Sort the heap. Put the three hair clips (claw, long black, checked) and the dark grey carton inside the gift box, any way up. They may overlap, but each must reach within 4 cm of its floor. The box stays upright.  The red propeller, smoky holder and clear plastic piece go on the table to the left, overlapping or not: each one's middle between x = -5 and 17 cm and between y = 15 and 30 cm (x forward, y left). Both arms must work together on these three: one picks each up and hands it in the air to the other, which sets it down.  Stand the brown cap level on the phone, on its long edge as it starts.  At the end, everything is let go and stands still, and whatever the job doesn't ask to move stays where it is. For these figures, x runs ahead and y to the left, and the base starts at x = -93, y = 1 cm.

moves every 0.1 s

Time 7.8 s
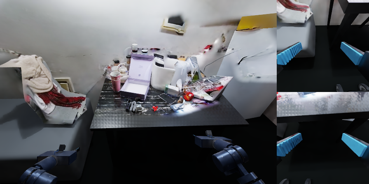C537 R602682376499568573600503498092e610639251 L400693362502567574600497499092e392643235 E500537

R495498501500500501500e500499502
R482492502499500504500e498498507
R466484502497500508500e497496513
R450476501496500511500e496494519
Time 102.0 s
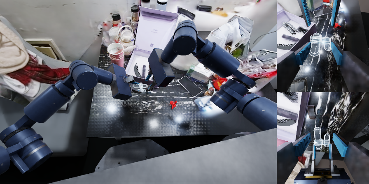C562 R515646338468594491525500403049e594600312 L503649335569571517525500403046e410608267 E488562

R500500500500500500493
R500500500500500500495
hold
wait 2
L494504499e495502498
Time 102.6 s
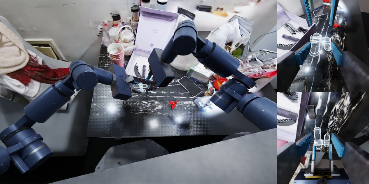C562 R515646338468594491525500403043e594600312 L503650335569571517525500403046e408608266 E488562

L478515496499501498500e479509493
L459526492498502495500e461515486
L443530489499501493500e446518478
L433528487500499492500e439516471
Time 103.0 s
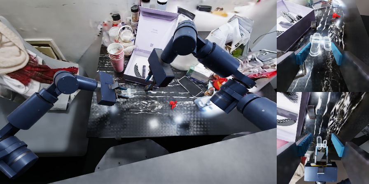C562 R515646338468594491525500403043e594600312 L484660331575565515522497403046e392614259 E488562

L429523486501498493500e438510467
L433516487503498495500e444503469
L447508489503498496500e456499474
L468504493502498498500e474498483
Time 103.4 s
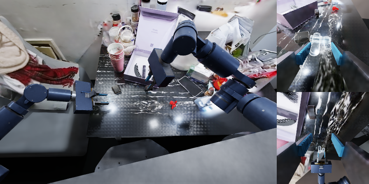C562 R515646338468594491525500403043e594600312 L459666326579558520525500403046e371616247 E488562

L488502498e491499494
L498500500
hold
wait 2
L500506500
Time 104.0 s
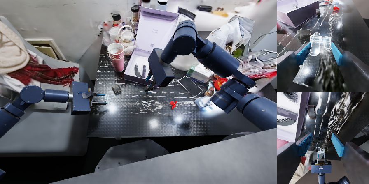C562 R515646338468594491525500403043e594600312 L457666326579558521525500403046e369616246 E488562

L500512500
L500508500
L500508500
L500512500
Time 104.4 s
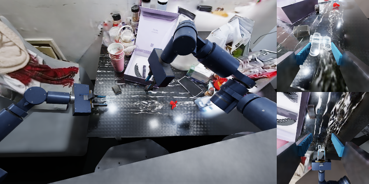C562 R515646338468594491525500403043e594600312 L457671325579558520525500403046e370616246 E488562

Re496505496 L501508499
Re496505496 L501504500
L500505500
L500503500500500500514
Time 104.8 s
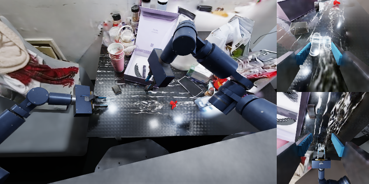C562 R515646338468594491525500403043e593601311 L457673325579558520525500403051e371617246 E488562

L500500500500500499514
hold
hold
hold
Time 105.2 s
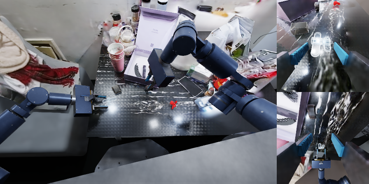C562 R515646338468594491525500403043e593601311 L457673325580557520525500403060e371617246 E488562

hold
R500500500506483502500 L500495500
R500500500511468503500 L500491500
R500500500510472503500 L500491500
R500499500509475503500 L500492500
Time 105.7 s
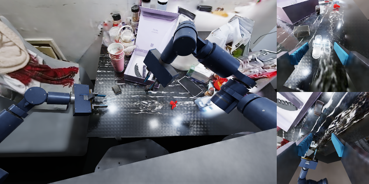C562 R515646338467594491561514422043e595600312 L458670325580556521525500403060e371617245 E488562

R500500500509475502500 L500492500
R500500501509476502500e498500500 L499493501
R500499501507480502500e498502498 L499494501
R499500499506483501500 L500494500500500501507
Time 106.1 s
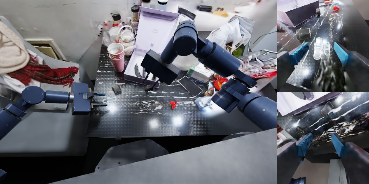C562 R515646338467594492583525451043e595599312 L458667326580557521525500403062e370616246 E488562

R500500500506483501500 L500494500500500501507
R500500500506484502500 L499495500
R500500500505486502500 L500496500
R500500500504487501500 L500496500
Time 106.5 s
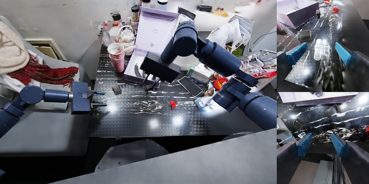C562 R515646338467594492592530475043e596599313 L458665325579557521525500403066e369615246 E488562

R500499500504488501500 L499496500
R500499500503492501500e496504497 L499497500
R500500500503493501500e495506496 L500498500500500500508
R499500499503491501500 L500498500500500500508
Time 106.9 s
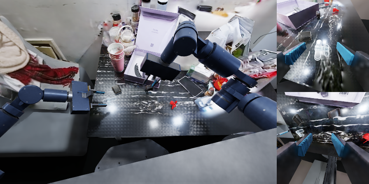C562 R515646338467594492594532490043e595599312 L458664325580557521525500403073e368615246 E488562

R500500500503492500500 L500497501
R500500500503493500500 L500497501
R500500500502493501500 L500498500
R500500500502493501500 L500498500
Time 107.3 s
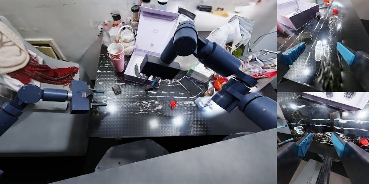C562 R515646338467594492594533503043e595599313 L458663326580557521525500403074e368615246 E488562

R500500500503492501500e496503497 L499497500
R500499500503492501500e495504497 L499497500
R499500500502493500500 L500498500
R500500500502493500500 L500498500
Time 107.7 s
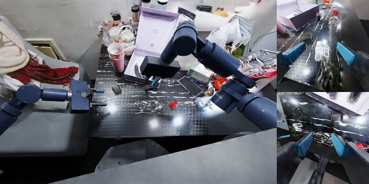C562 R515646338467594491593534515043e594600312 L458662325580557521525500403074e368615246 E488562

R500499500503493501500 L500498500
R500500500503493501500 L500497500
R500500500501496500500 L499498500
hold
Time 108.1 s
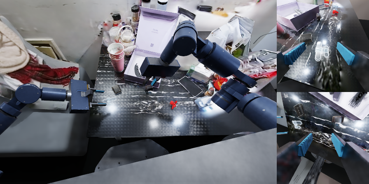C562 R515646338467594492591534523043e595599312 L457661325579557521525500403074e367615246 E488562

Re497504497
Re497504497
hold
hold
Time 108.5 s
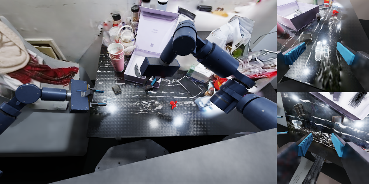C562 R515646338467594492591534524043e594600312 L457661325579557521525500403074e367615246 E488562

R505503499502497499500e504501499
R517512497506490496500e512503498
R533522494509481492500e520504496
R545529490510474489500e527505495
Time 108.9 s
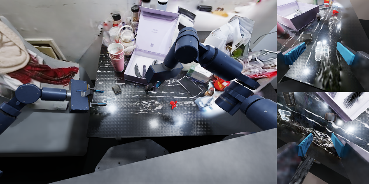C562 R525652336477597495585523547043e600601311 L457661325579557521525500403074e367615246 E488562

R551532486510471487500e531505493
R553531481508469487500e531505492
R549528479505471488500e529503491
R540522481502478490500e522502493
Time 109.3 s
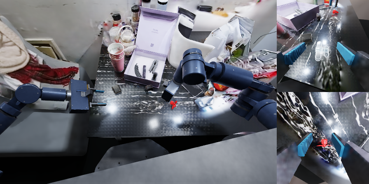C562 R546665328496600500558503582043e612603308 L457661325579557521525500403074e367614246 E488562

R525512488501486494500e514501495
R509504495500495498500e505500498
hold
hold
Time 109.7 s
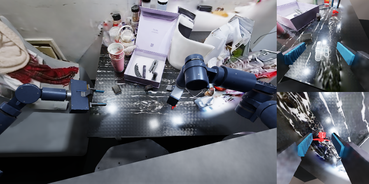C562 R551667326499600500551500586043e615604307 L457661325579557521525500403074e367614246 E488562

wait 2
R501506500500504500500
R502512500500507500500
R502511499500506500500
R501511499e504496502
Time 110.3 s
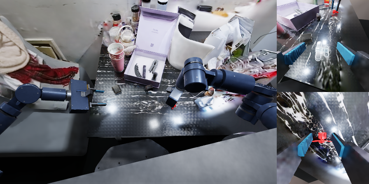C562 R551671326499600500557500582043e615605305 L457661325579557521525500403074e367614246 E488562

R500513500e504493504
R500511501
R500507500
R500506500
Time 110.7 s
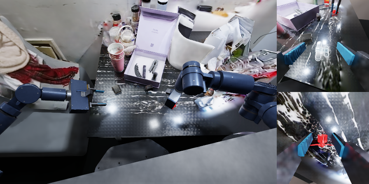C562 R551675326499600500557501582043e617604306 L457661325579557521525500403074e367614246 E488562

R500503500500500500495e502495504
R500501500500500500495e502494504
R500499501500500500490
R500499500500500500490
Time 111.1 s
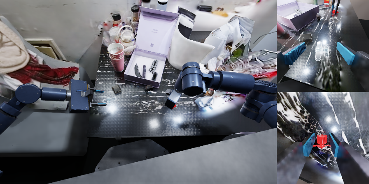C562 R551676326500600500557500582030e617603307 L457661325579557521525500403074e367614246 E488562

R500500500500500500490
R500500500500500500490
R500500500500500500490
R500500501500500500490
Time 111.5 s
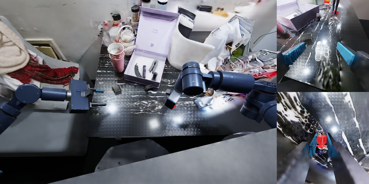C562 R551676326500600500557500582019e617603307 L457661325579557521525500403074e367614246 E488562

R500500501500500500491
R499500500500500500495
R499499500500500500495
R500493500500500500495
